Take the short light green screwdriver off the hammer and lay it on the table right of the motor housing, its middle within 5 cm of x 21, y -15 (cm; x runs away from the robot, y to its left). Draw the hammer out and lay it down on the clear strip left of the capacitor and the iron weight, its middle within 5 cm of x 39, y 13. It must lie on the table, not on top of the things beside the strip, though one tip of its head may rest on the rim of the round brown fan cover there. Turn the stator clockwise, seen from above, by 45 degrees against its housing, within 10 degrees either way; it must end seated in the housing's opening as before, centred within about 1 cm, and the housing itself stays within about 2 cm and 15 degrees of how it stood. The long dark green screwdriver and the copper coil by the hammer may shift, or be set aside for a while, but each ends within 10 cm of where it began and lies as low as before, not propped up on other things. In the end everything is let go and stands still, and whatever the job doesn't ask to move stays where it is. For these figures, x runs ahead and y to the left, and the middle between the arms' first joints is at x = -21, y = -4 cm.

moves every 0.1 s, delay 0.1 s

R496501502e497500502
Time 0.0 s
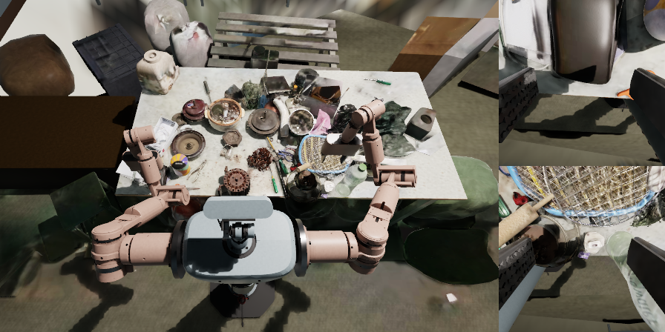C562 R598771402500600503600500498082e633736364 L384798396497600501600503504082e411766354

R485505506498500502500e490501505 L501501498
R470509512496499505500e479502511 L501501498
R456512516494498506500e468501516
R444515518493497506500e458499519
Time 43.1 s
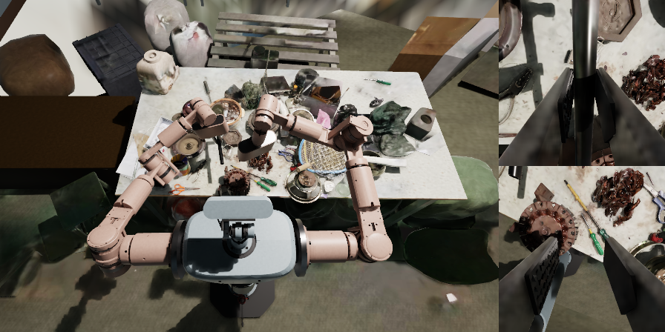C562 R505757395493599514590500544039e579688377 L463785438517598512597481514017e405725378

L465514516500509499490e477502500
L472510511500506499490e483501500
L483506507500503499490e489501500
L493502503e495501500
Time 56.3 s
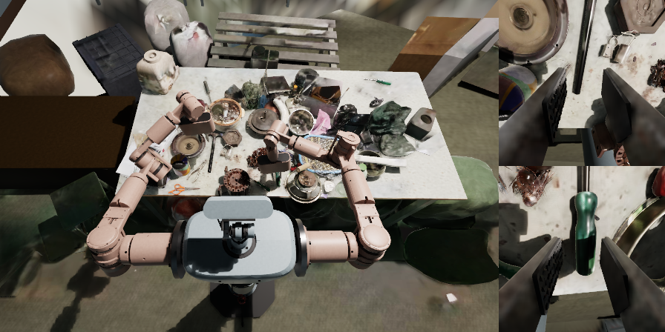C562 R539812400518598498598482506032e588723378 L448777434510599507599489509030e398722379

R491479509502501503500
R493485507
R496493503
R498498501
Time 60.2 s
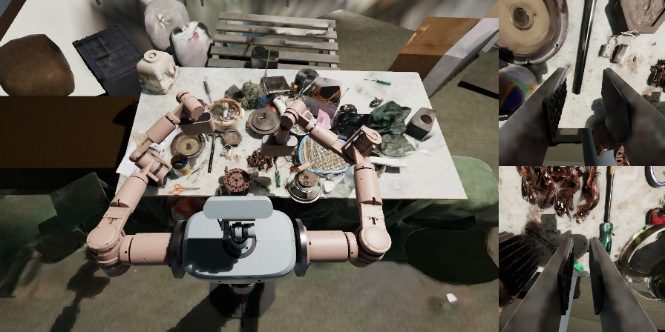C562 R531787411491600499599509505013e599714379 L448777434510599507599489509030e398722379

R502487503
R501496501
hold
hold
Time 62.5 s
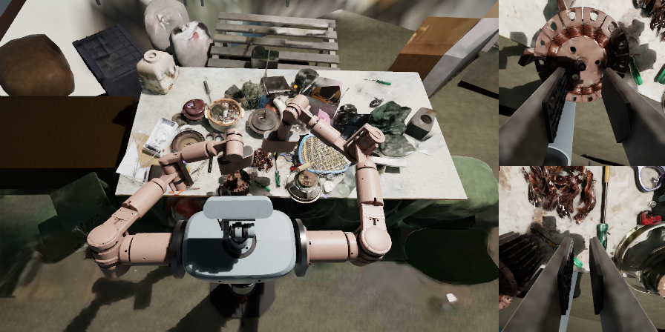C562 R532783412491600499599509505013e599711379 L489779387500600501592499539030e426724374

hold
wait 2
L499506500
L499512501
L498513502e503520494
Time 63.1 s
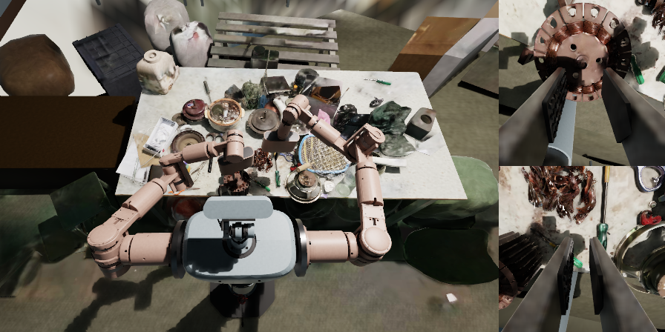C562 R532783412491600499599509505013e599711379 L489780386500600500592500539030e426726373

L498512502e505522492
L500511500
L500510499
L499509501
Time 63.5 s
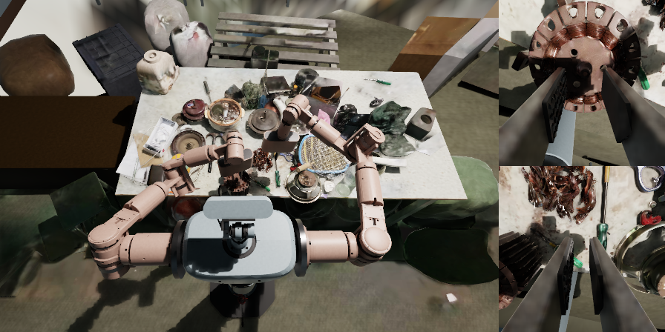C562 R532783412491600499599509505013e599711379 L488785387500600500592500539030e427732372

L499508501
L499505501e503510495
L499505501e504511495
L500506500
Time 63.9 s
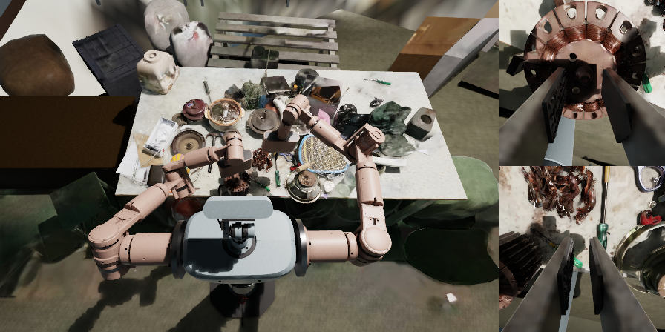C562 R532783412491600499599509505013e599711379 L487788387500600501592500539030e427734371

L500506500
L500505500
L499505501
L499505501
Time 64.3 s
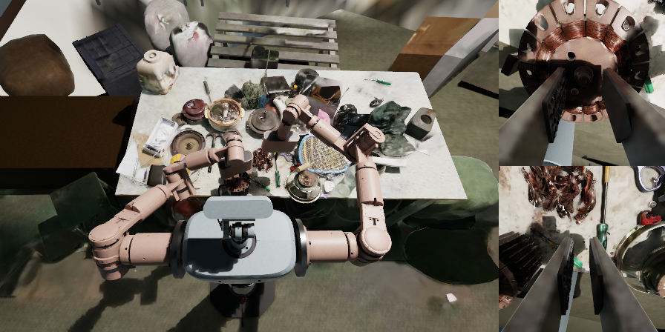C562 R532783412491600499599509505013e599711379 L488789387500600500592500539030e427736370

L500504501
L500503500
L499502500500500500470e502505497
L499501500500500500470e502505497
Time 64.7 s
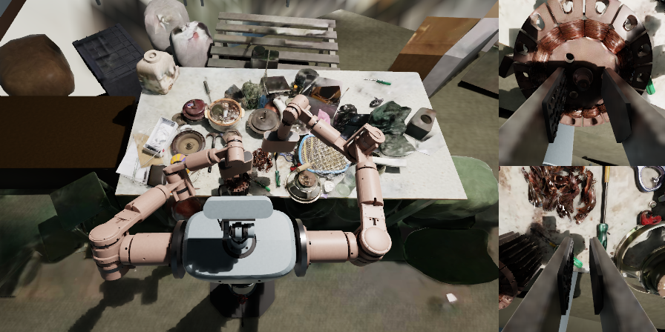C562 R532783412491600499599509505013e599711379 L488791387500600500592500538021e427737370

L501500500500500500490
L500500500500500500490
L500500500500500500490
L501495501
L502489502
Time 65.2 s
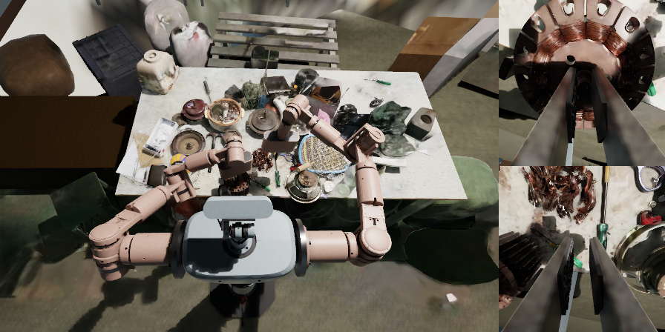C562 R532783412491600499599509505013e599711379 L488791388500600500592500539011e428738369

L502492501
L501496501
hold
hold
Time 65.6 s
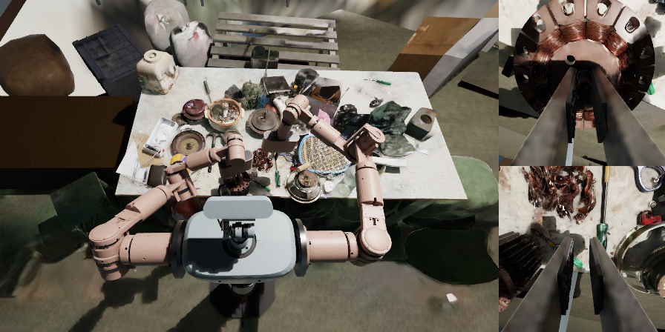C562 R532783412491600499599509505013e599711379 L488790388500600500592501539011e428737369

L500500500500503500490
L500500500500506500490
L500500500500509500490
L500500501500512500490
L500500501500515500490
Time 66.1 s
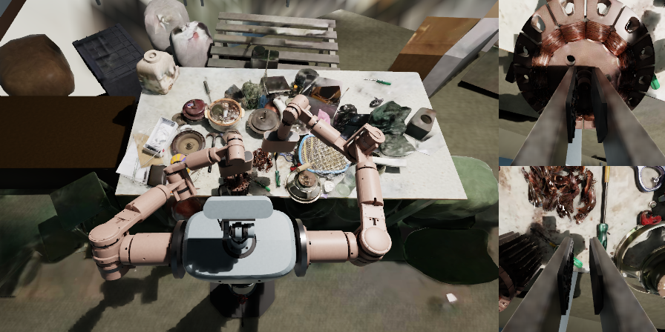C562 R532783412491600499599509505013e599711379 L488789388499600500596501528011e428736370

L500500500500516500490
L500500500500516500490
L500500500500516500490
L499500500500516500490e501503499
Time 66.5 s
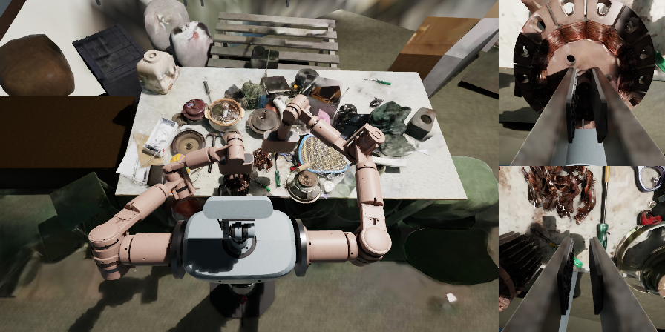C562 R532783412491600499599509505013e599711379 L488790388500600499600501504011e427735371

L499500501500516500490e502504498
L501500500500516500490
L501500500500516500490
L500500500500515500490
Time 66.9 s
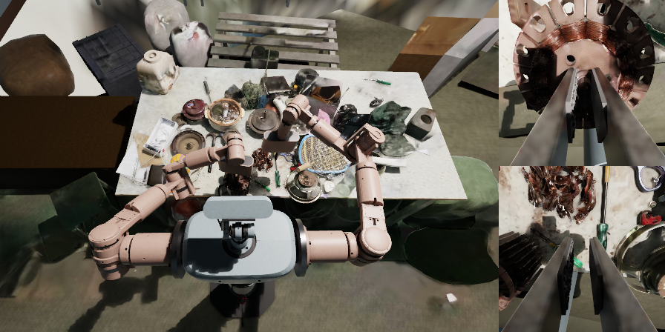C562 R532783412491600499599509505013e599711379 L488790388499600499598500479011e427735370

L499500500500513500490
L499501500500509500490e502506497
L499502500500506500490e503508496
L500505498
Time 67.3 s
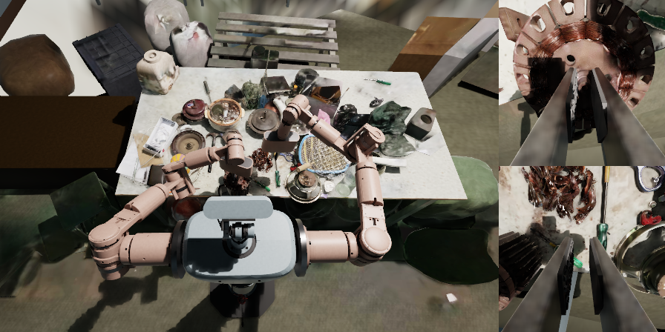C562 R532783412491600499599509505013e599711379 L487790388500600500593500463011e427735371

L499506498
L499504499
hold
L500501500500500500524
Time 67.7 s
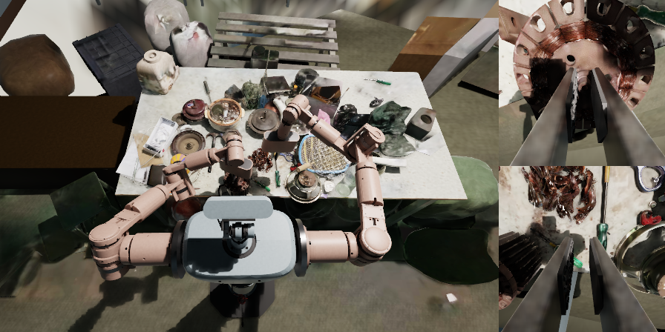C562 R532783412491600499599509505013e599711379 L487791387500600499592500461011e427737370

L500501499500500500524
L500500499500500500515
hold
hold
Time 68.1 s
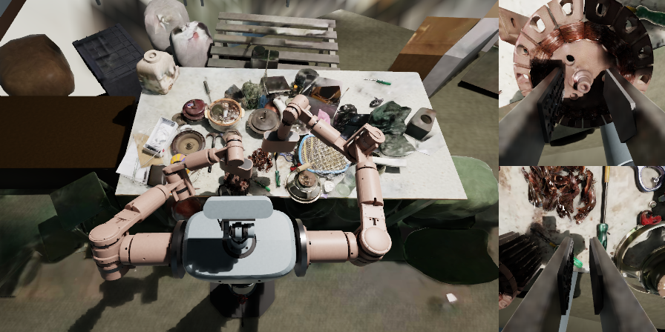C562 R532783412491600499599509505013e599711379 L488791387500600500592500461034e427737370

hold
L500493500
L500485500
L497472501500499500500
L494463502500498500500
L489457504501495500500
